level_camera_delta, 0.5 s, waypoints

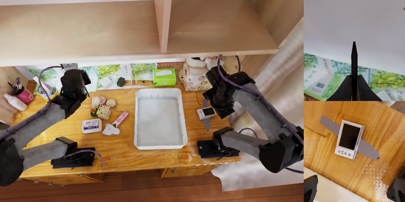R 295 691 374, 12 98 16, 49 8 -87, 86. L -354 604 522, -33 22 92, 94 -2 34, 6. Camera 858, 0 86 51, 100 0 0

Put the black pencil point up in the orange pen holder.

R503601535491530494499 L371434481542470513495
